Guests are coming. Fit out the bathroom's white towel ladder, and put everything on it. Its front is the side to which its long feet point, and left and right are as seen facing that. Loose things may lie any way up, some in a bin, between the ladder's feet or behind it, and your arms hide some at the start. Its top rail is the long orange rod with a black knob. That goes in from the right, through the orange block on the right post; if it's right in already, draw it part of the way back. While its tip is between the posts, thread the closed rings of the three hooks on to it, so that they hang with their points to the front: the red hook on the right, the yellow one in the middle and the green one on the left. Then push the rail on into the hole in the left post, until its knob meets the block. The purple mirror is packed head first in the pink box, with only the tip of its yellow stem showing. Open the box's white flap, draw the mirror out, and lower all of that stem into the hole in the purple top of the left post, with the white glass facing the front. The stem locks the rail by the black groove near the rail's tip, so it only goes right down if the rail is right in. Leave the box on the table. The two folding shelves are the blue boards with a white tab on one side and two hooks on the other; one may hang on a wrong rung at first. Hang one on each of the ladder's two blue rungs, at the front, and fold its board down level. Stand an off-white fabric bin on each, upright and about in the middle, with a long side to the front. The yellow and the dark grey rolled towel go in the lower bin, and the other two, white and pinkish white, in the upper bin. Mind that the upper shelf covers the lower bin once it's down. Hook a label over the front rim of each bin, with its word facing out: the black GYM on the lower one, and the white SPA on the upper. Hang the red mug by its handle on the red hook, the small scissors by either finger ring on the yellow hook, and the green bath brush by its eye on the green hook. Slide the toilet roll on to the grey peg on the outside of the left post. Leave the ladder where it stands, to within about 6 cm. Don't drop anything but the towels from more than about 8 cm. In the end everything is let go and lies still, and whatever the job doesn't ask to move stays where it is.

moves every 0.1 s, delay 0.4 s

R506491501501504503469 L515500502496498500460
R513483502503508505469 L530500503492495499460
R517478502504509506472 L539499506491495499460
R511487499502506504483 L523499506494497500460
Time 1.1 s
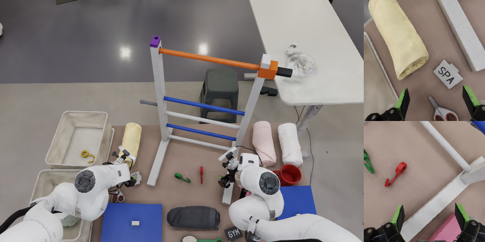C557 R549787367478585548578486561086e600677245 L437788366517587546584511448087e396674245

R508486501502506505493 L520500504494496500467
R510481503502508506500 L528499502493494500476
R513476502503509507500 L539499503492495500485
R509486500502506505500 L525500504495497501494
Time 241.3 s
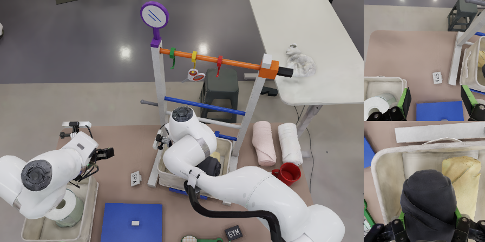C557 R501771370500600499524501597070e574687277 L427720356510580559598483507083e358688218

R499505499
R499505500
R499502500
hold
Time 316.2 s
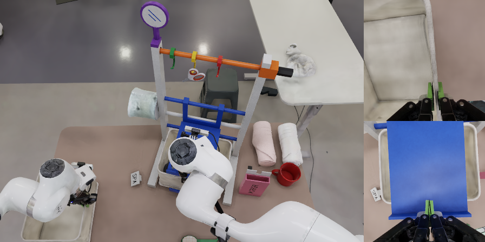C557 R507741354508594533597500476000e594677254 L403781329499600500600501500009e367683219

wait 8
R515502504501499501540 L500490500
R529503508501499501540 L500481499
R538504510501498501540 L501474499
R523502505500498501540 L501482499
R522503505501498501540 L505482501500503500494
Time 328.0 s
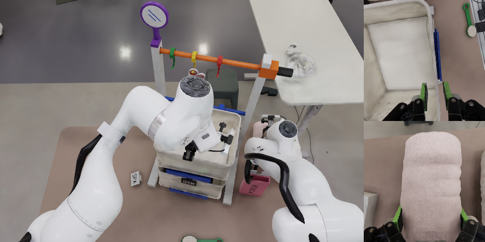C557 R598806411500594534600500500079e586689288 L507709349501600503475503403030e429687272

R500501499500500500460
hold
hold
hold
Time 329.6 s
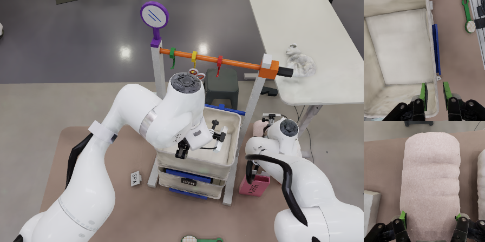C557 R598801410500594534600500500068e588687285 L499707351501600503475503403030e425685270

R498468484499494503490 L468498500
R499466481499494504490 L469500500
R500476489500497502490 L479500501
R499478489500496501490 L478500500
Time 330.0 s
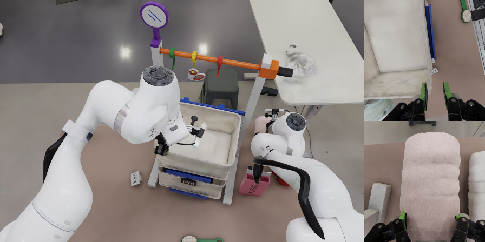C557 R597789407497594533600502503068e593683278 L485704351502600501474501403030e415680266

R498475486500495502490 L474501500
R497465480499494503490 L465499499
R500475487500496502490 L477499499
R499480489500497501490 L480501499
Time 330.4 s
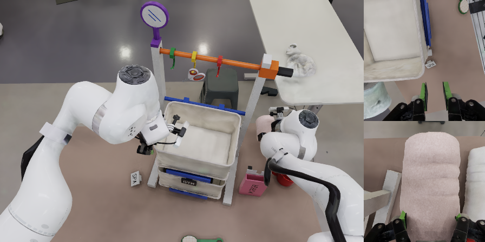C557 R597779401491594532599507510068e600680269 L475703351502600501474502403030e408677262

R497476486500496501490 L476503500
R497465479500494503490 L465500498
R501475486500497502490 L476499498
R499481488500497501490 L480501498
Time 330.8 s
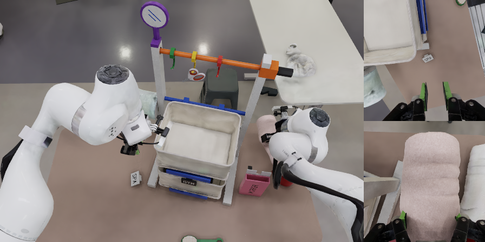C557 R595769394485594530598510517068e608678259 L463703351502600501474502403030e400676258

R496477486501496500490 L476503499
R496465479501495502490 L465501497
R502475484501497501490 L476500497
R499480487501497500490 L480502497501500500500
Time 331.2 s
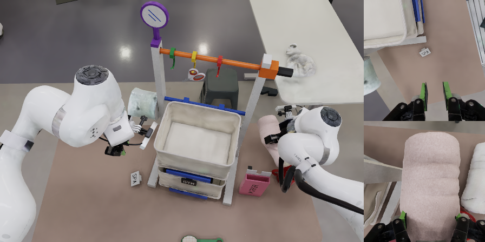C557 R595759388480594528596513523068e613678252 L452702350503600501475502403030e394675254

R495477485501496500490 L476504498
R495466478501495501490 L465502496502500500500
R501476485 L476501497
R497481488501497500490 L494502500
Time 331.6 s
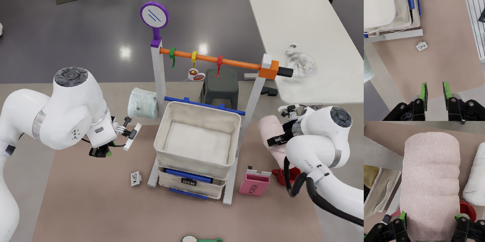C557 R593750381477593528594514530068e619679243 L441702349502600501475502403030e388675249

R493477485502496500490 L504503502
R492466478503496500490 L502501502
R499476485
R496481489502497499490
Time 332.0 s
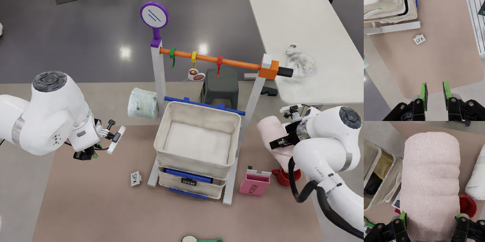C557 R591741374474593527592515535068e622680237 L431702347503600503475504403030e382675245

R490477488503495499490
R488467480503495500490
R495478486
R492481493502497499490
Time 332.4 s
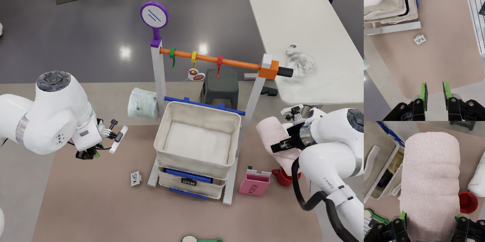C557 R587731367473592528590514541068e625683230 L432702348502600503475504403030e383675246

R483476495504495499490
R478467490505495499490
R490479492502497499490
R487483499503497499490
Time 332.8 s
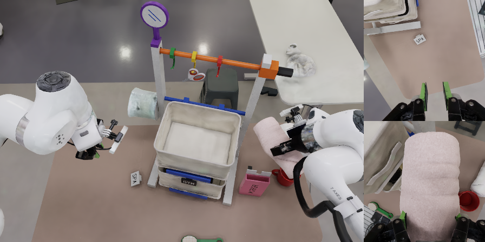C557 R583723361471591529587513547068e627684226 L432703348502600503475503403030e383675246

R479480505504495498490
R471473505505494498490
R485482504503497498490
R485487506503496498490
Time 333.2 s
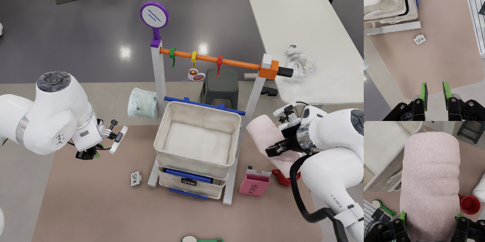C557 R576714358470590531584509554068e627684226 L432703348502600503475504403030e383675246

R478487509505494497490
R468483513506493496490
R481488510504496497490
R483490510503495498490
